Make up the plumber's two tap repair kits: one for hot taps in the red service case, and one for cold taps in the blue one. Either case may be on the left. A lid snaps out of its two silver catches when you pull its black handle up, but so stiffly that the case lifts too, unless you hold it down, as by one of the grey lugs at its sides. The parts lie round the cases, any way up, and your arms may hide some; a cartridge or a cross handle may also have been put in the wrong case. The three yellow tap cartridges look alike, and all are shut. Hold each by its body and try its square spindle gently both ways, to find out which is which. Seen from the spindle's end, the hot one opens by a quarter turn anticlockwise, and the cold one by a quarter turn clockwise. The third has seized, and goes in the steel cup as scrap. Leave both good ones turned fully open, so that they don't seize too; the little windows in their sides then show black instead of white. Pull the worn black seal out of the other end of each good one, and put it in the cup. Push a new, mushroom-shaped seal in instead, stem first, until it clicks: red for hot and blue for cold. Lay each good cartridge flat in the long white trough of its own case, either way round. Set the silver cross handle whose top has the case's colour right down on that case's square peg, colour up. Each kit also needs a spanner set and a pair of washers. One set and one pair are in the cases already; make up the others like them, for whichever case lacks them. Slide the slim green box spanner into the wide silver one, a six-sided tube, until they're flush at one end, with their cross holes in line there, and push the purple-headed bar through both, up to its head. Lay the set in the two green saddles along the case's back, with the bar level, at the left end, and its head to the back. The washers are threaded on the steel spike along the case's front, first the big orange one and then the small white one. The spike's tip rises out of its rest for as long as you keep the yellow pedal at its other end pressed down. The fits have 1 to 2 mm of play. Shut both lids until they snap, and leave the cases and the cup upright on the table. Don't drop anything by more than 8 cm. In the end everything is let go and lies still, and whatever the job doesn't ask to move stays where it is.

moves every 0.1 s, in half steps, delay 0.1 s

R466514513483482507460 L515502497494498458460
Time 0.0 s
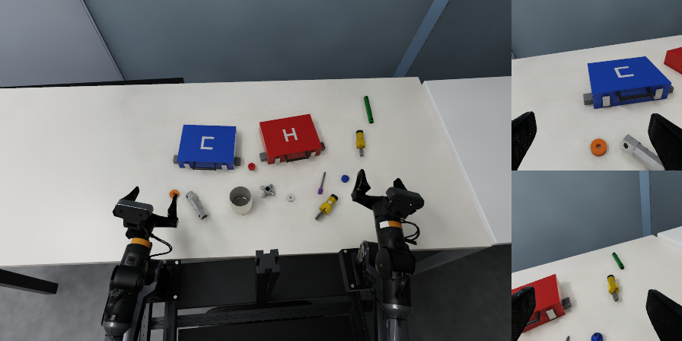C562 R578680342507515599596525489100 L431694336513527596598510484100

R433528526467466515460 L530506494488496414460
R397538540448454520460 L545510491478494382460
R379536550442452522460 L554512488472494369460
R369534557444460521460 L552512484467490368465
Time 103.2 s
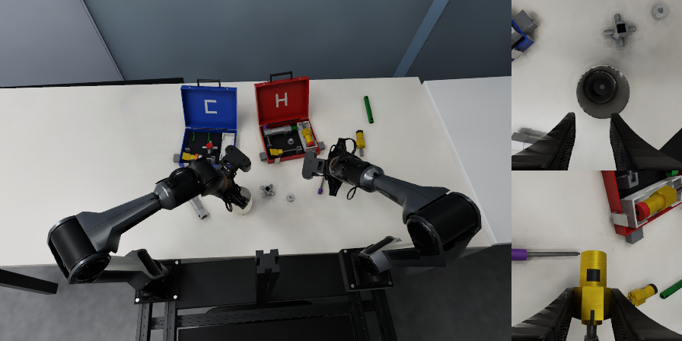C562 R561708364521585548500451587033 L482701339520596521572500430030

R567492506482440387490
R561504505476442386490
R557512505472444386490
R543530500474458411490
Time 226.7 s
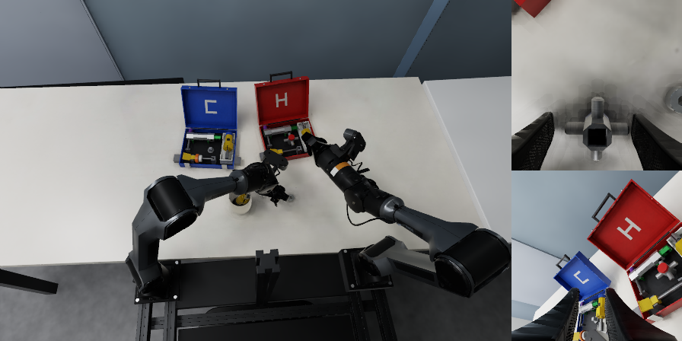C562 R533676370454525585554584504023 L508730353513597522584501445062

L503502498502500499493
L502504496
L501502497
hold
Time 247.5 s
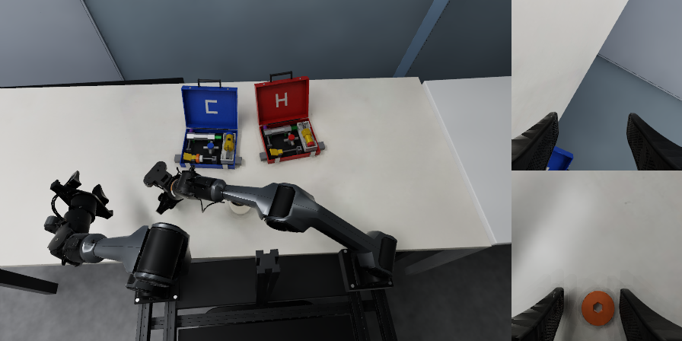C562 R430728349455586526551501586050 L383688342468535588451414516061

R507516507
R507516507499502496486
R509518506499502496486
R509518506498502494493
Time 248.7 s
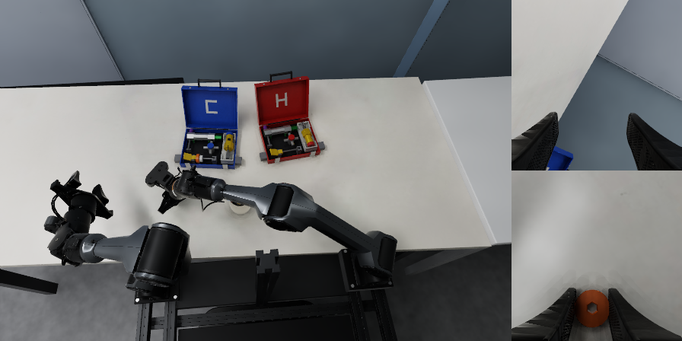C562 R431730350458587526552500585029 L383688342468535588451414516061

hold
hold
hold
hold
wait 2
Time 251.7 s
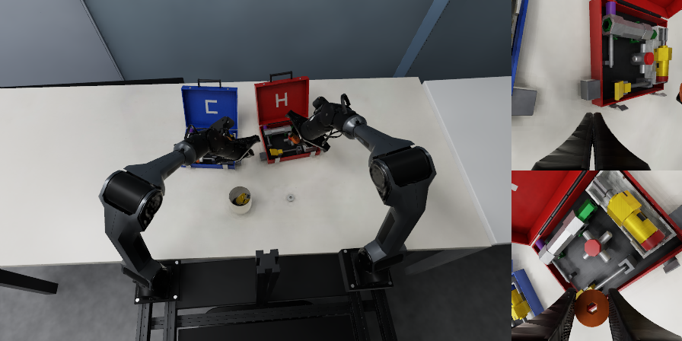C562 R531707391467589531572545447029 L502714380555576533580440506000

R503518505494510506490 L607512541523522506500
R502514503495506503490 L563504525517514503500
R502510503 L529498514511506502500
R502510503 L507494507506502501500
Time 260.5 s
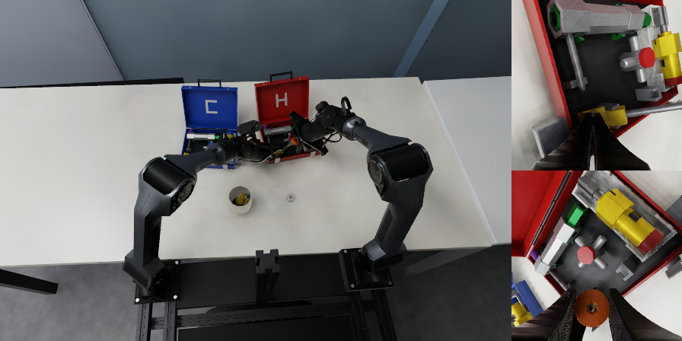C562 R531712391464589530567546442029 L514726386557574536581442491000

R501492504
R499494503
R499494503
R499494503
R499494503
R501494504
R501496504
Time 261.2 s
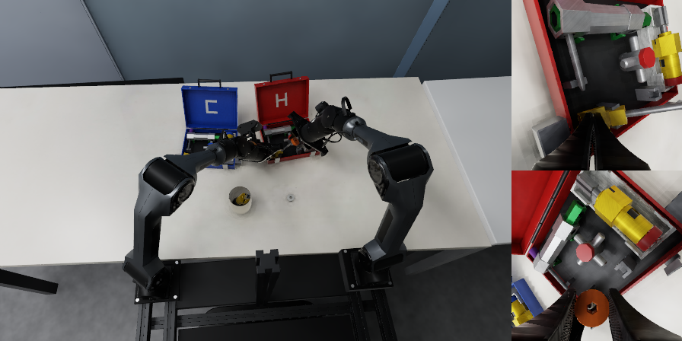C562 R531711390464589529567546442029 L514726386557574536581442491000

R499496506
R499496506
R497500502
R496504501
R494506499498500501490
R493510497
R493512497
R491514497
R491514497
R493512497
R495512496
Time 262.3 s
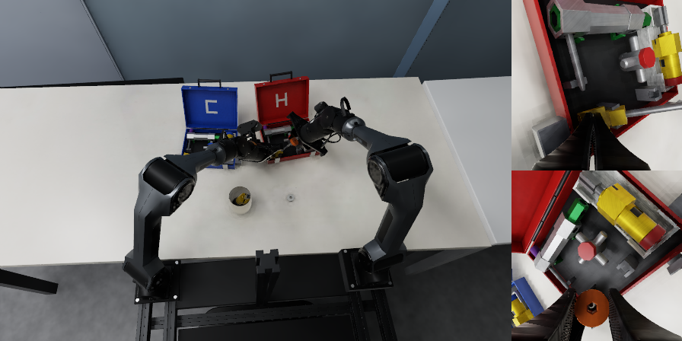C562 R530712390464588530568547443029 L514726386557574536581442491000

R495512496
R495512496
R498510497
R499508496
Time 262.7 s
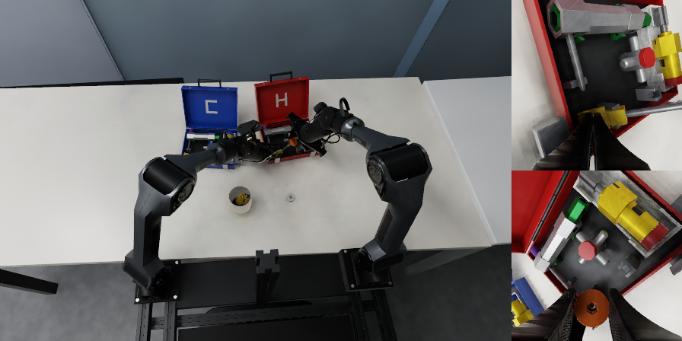C562 R529712390464588530567547443029 L514726386557574536581442491000

R501504497
R501502497
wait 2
R492510498
R483522497
R478528496
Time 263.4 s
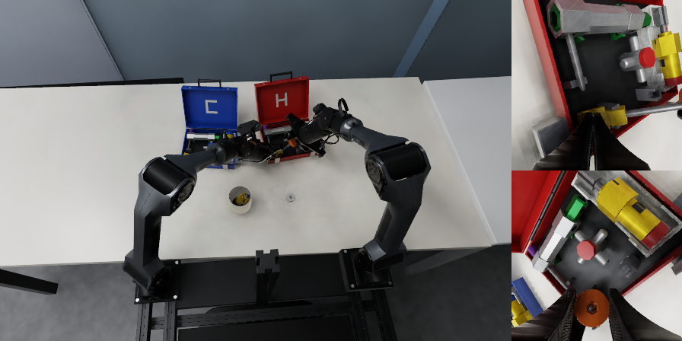C562 R528714390464588530568547443029 L514726386557574536581442491000

R477528494
R486518497
R493508500
hold
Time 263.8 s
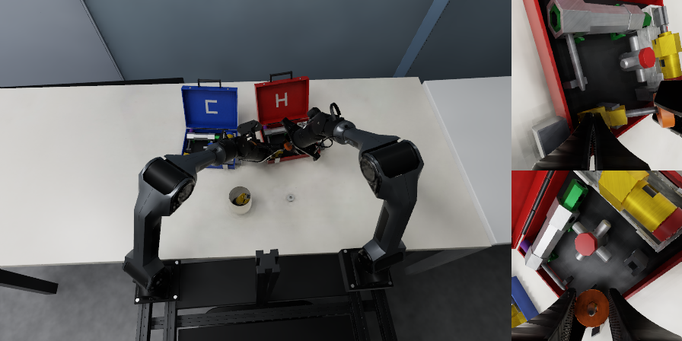C562 R525718389464589529568546443029 L514726386557574536581442491000

hold
hold
R500500500500500500514
R500500500500500500509
hold
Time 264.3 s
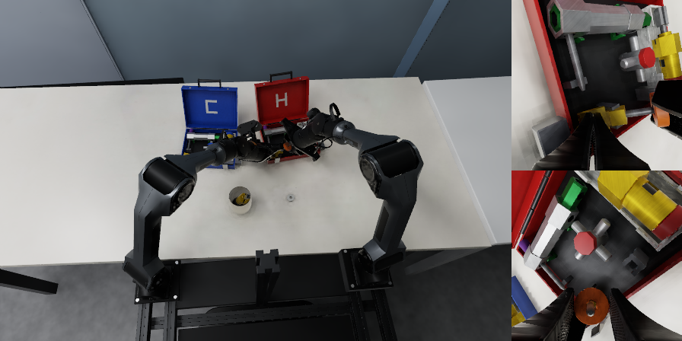C562 R525718388464589528568545443039 L514726386557574536581442491000

R502494506
R501492509
R501494509
R501494509
R514478510
R525462512
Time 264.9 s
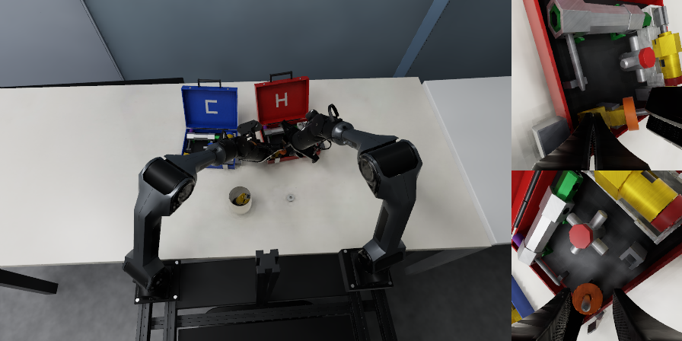C562 R525719388464589527568545443038 L514726386557574536581442491000

R533450514
R534442515
R537434511509498499500
R535428505512496497500
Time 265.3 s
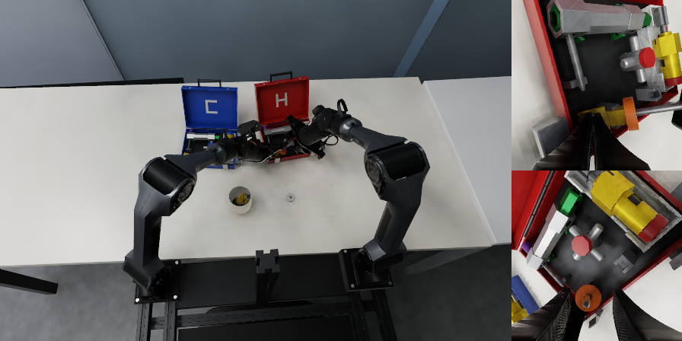C562 R530712389464589528567546441038 L514726386557574536581442491000

R528408474530478487500
R524392446543462478500
R507426399548434460500
R492468373547416449500
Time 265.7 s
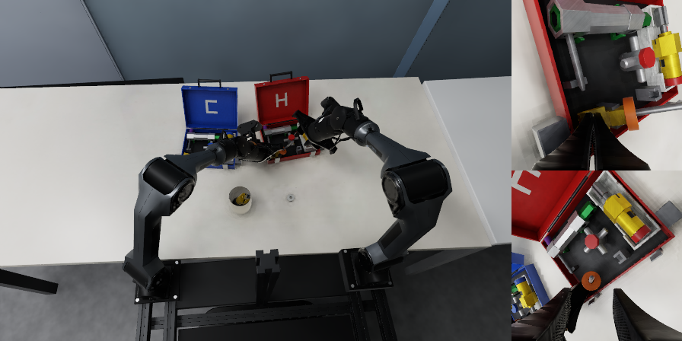C562 R534697381466586538579548462038 L514726386557574536581442491000

R479522362537404444500
R477556369529400442500
R475584384516402446506
R475600399508404447506
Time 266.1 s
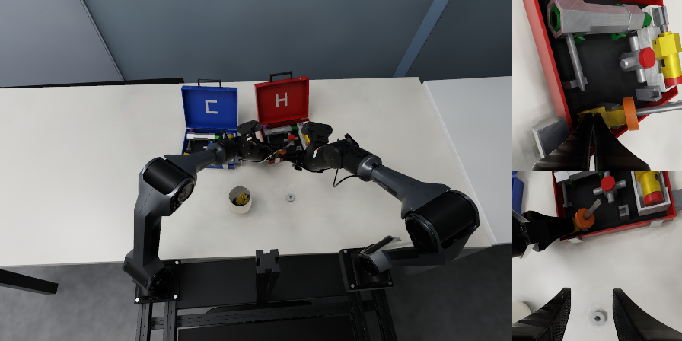C562 R530705357474591532596522518040 L514726386557574536581442491000

R481600426499422455500
R487600448493438461500
R495564475496464476500
R496530491499480488500
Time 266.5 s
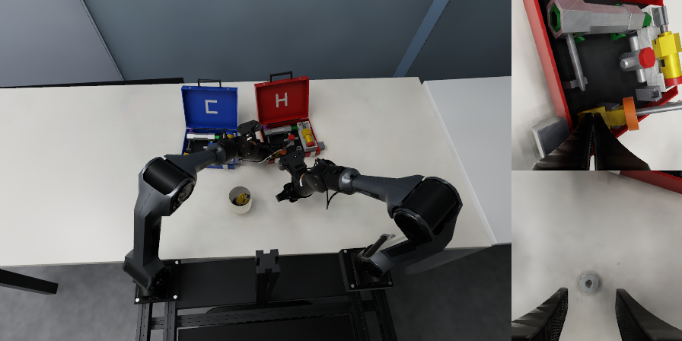C562 R527721346485597520586503551043 L514726386557574536581442491000

R497508499502492496500
R497504502502494499500
R497502502
R497502502
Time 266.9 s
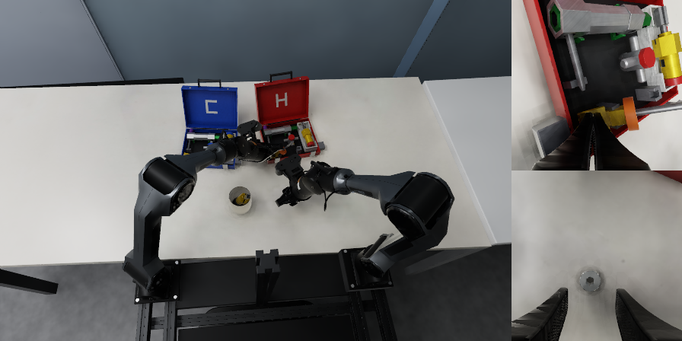C562 R528722345486597520585502553043 L514726386557574536581442491000

hold
hold
hold
hold
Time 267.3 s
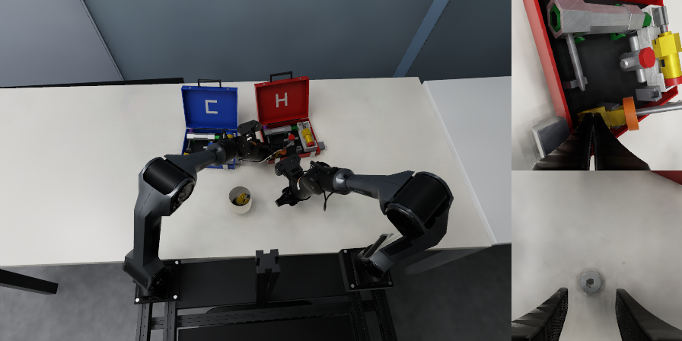C562 R527722346485597520584501554043 L514726386557574536581442491000

hold
R496522505502494499500
R490544509503490501500
R490550509501492502500
R493548507
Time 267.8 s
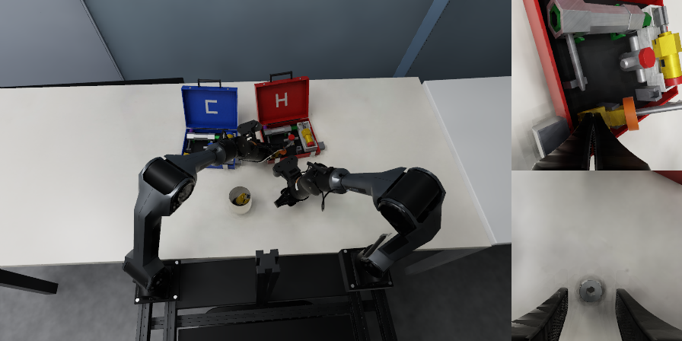C562 R526727347485597521582501558043 L514726386557574536581442491000

R497528502
R500514500
R503504498
R504504495
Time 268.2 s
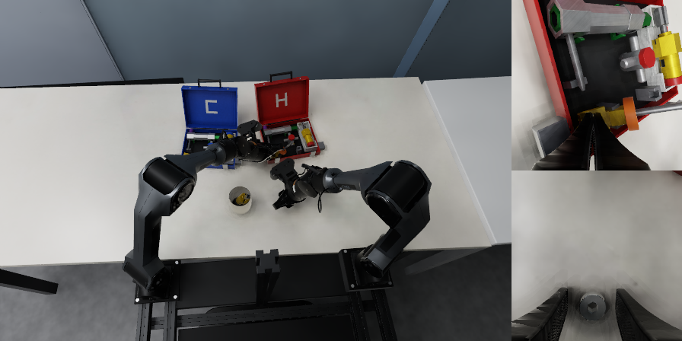C562 R525730348484596521580500560043 L514726386557574536581442491000

R504504495497502499486
R504504495497504499486
R503502498497502499493
R503502498
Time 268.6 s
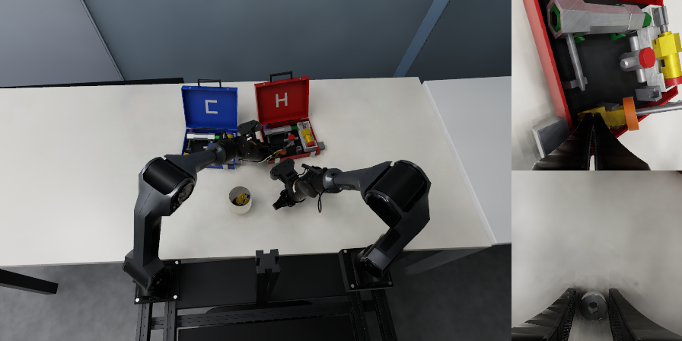C562 R525730348484596521581501559030 L514726386557574536581442491000

R503502498
R504500499
R504500499499502498480
R504500499500502500480
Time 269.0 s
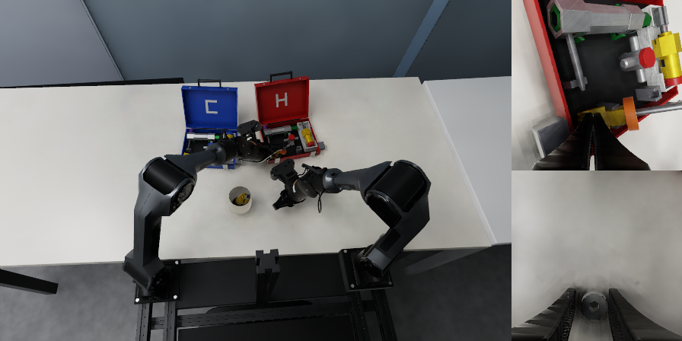C562 R525730348484597520581501559022 L514726386557574536581442491000

R502500499500500500489
R502500499500500500489
R502500499500500500489
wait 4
R502500499500500500523
R502500499500500500523
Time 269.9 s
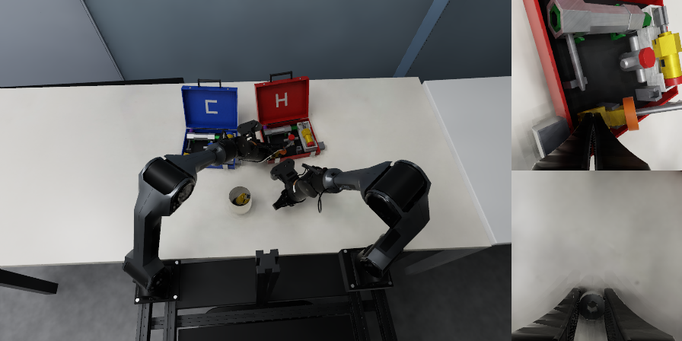C562 R525731347484597520581501559029 L514726386557574536581442491000

R500500500500500500514
hold
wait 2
R500484500
R502470496
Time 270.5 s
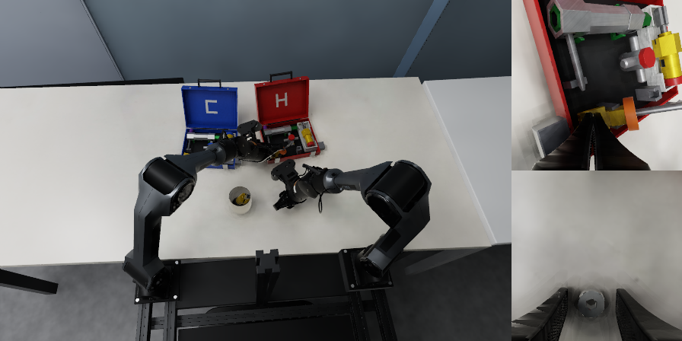C562 R526731347484597520581501559043 L514726386557574536581442491000

R503460493
R501456494
R499458496
R498460497
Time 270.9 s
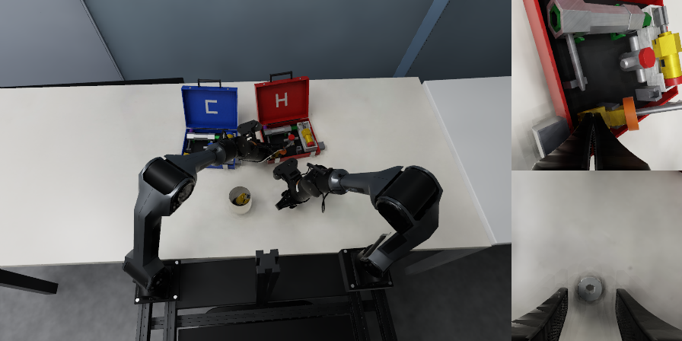C562 R527726345485597519581501558043 L514726386557574536581442491000

R494470502
R492480506
R488484508
R487486509
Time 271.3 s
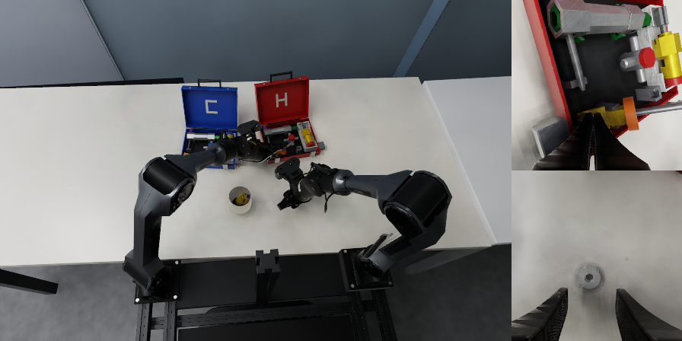C562 R528724344486597519581501558043 L514726386557574536581442491000

R487486509
R487486509
R490488507
R495492503
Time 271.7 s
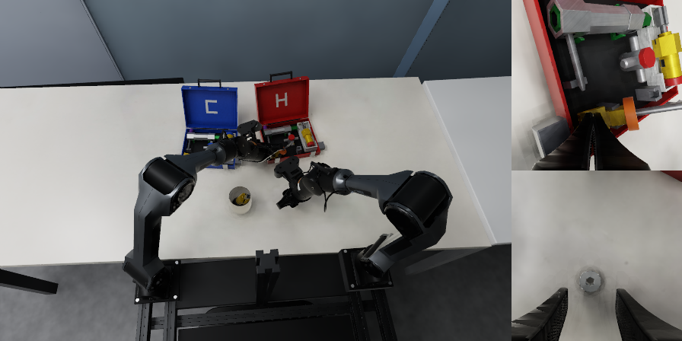C562 R527722345484597520581501558043 L514726386557574536581442491000

R497496499
hold
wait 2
R494522506500506500500
R490546509500512500500
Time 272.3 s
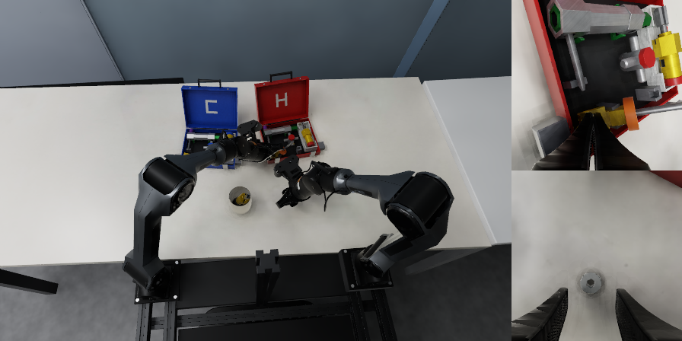C562 R527722346484597520581501558043 L514726386557574536581442491000

R487554513500512500500
R490552514
R494534509
R496520505
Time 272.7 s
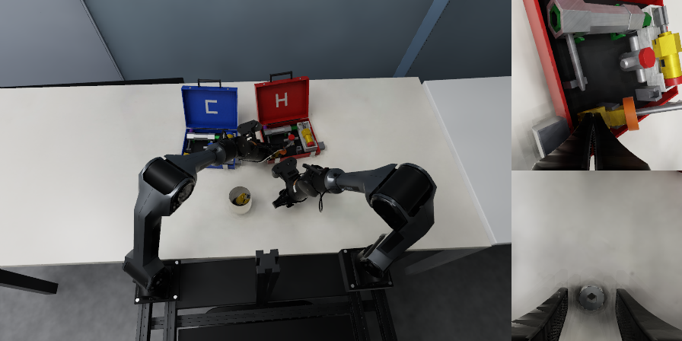C562 R525729347486597521584501554043 L514726386557574536581442491000

R499512503
R500510500
R500510500500498500486
R502508499500498500486
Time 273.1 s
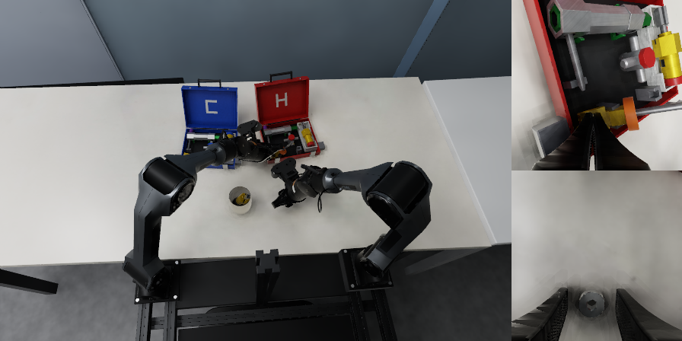C562 R525730348485597521584501554036 L514726386557574536581442491000

R502506499500498500494
R503506498
R504504495
R504504495
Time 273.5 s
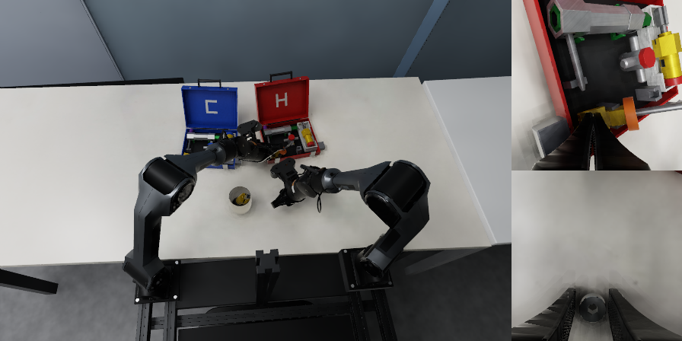C562 R525730348485596521584501554030 L514726386557574536581442491000

R502502496499500498480
R502500499500502500480
R502500499500502500489
R502500499500500500489
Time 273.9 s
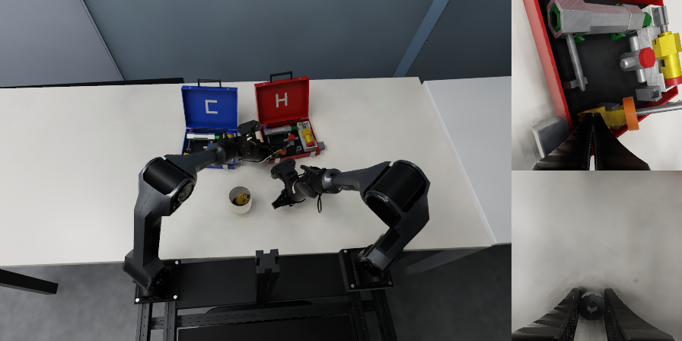C562 R525730348485597521584501554022 L514726386557574536581442491000

R502500499500500500489
hold
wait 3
R500500500500500500523
R500500500499500498523
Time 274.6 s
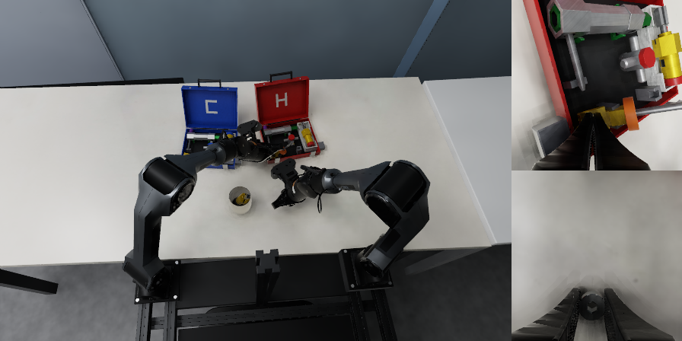C562 R525731348485597521584501554028 L514726386557574536581442491000

R500500500500500500514
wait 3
R502484499
R502470496
R504460492
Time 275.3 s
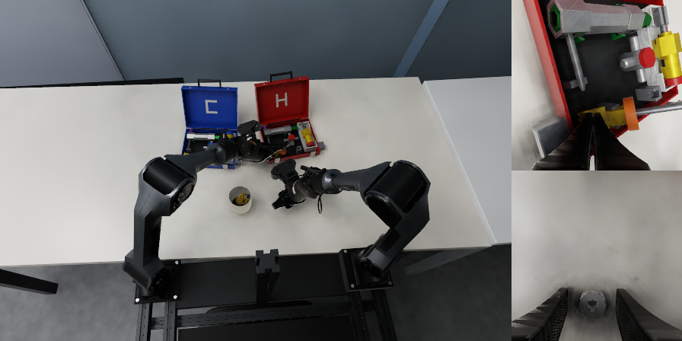C562 R526730347485597521584501554043 L514726386557574536581442491000

R504456492
R503458493
R499462496
R497472499
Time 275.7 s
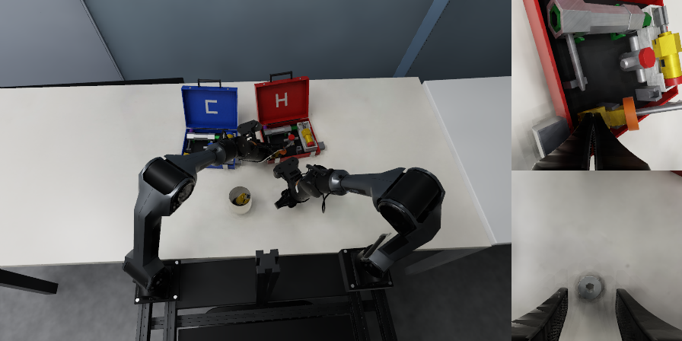C562 R527724345486597521584500554043 L514726386557574536581442491000

R494480502
R492486503
R492486506
R492486506
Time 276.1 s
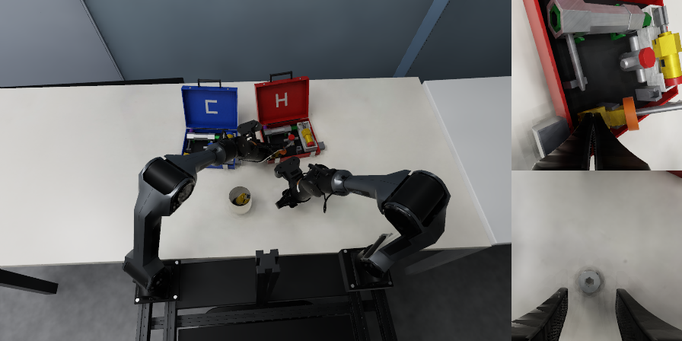C562 R528724345486597521584500554043 L514726386557574536581442491000

R492486506
R493490504
R495494503
hold
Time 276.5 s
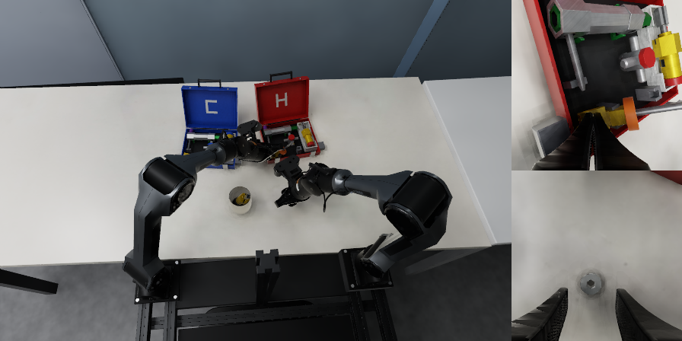C562 R527722346485597521584501554043 L514726386557574536581442491000

hold
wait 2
R495522503
R493546507
R491556511
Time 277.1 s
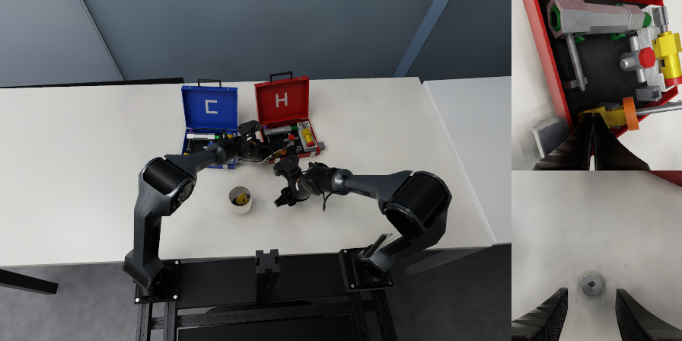C562 R526724346485597521584501554043 L514726386557574536581442491000

R492556510
R501538504
R504524499
R507516496
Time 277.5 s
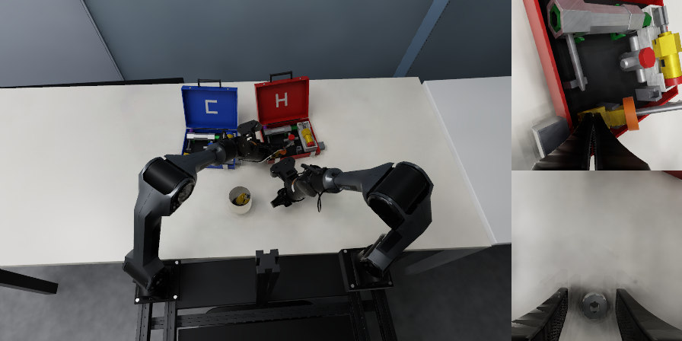C562 R524729348484596522584502554043 L514726386557574536581442491000

R507516496
R508516494498500497486
R508516494498500497486
R506512494499500498494
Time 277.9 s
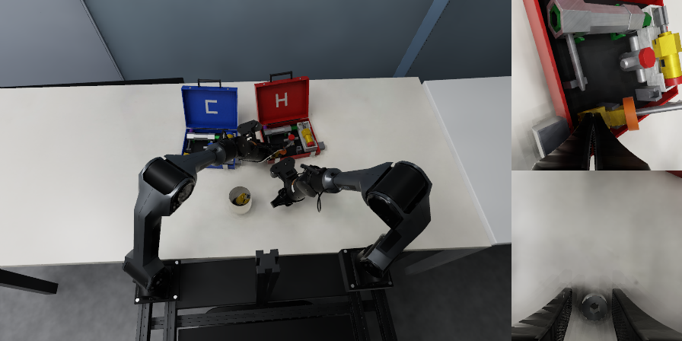C562 R524730348485596521584501554030 L514726386557574536581442491000

R503508498
R502504499
hold
R500500500500500500480
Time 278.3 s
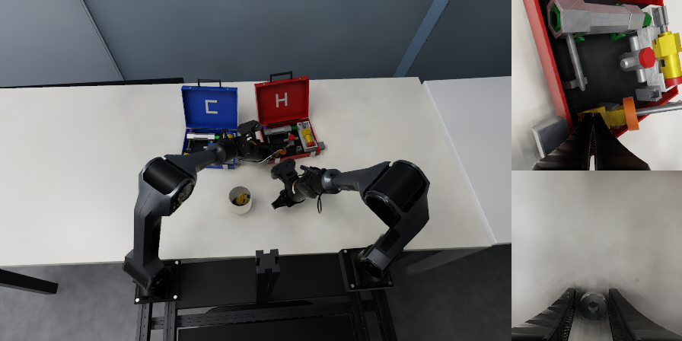C562 R525731348485597521584501554030 L514726386557574536581442491000

R500500500500500500480
R500500500500500500489
R500500500500500500489
R500500500499500498489
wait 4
R500498500500500500523
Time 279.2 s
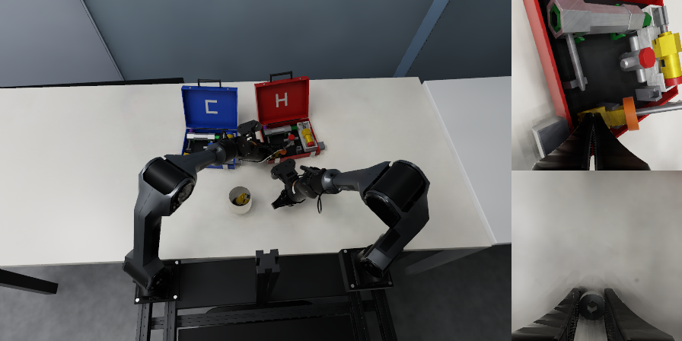C562 R525731348485597521584501554022 L514726386557574536581442491000

R500500500500500500523
R500500500500500500514
hold
hold
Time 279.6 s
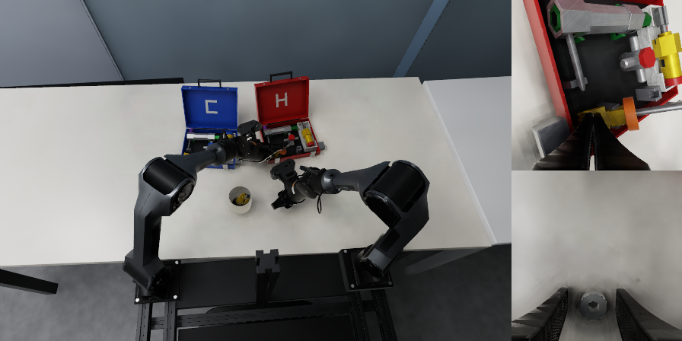C562 R525731347485597521584501554043 L514726386557574536581442491000

hold
R502486496
R504472495
R504460492
R503452493
R498454497
R496458498
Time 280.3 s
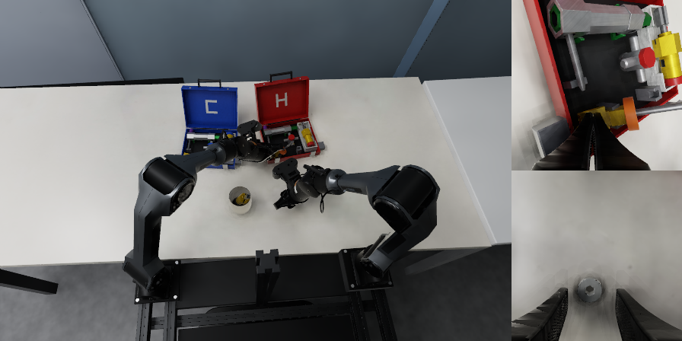C562 R527726346487597520584500554043 L514726386557574536581442491000

R494470499
R494480499
R494486502
R492488503
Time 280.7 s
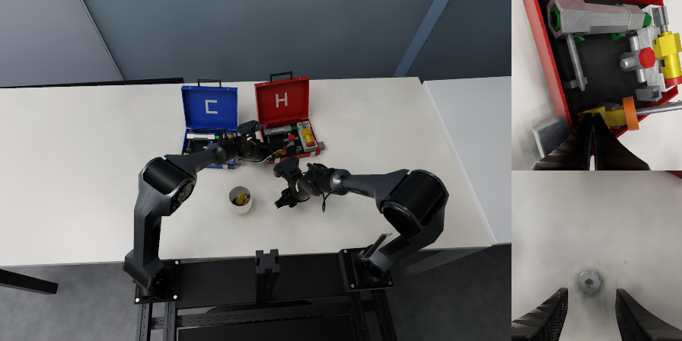C562 R527723345487597520584500554043 L514726386557574536581442491000

R492488503
R492488503
R494490502
R497494502
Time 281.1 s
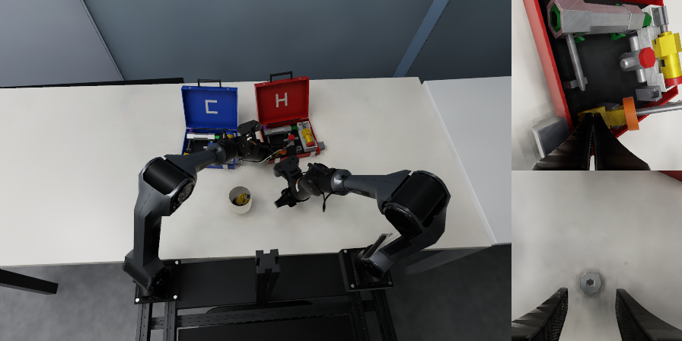C562 R527722345486597521584501554043 L514726386557574536581442491000

R497496502
hold
hold
hold
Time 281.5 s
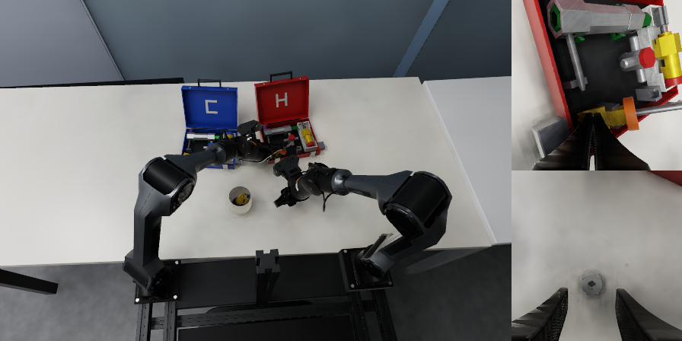C562 R526722346485597521584501554043 L514726386557574536581442491000

hold
R498524504500506500500
R494546506500510500500
R494556509500510500500
R497556509
R502540503
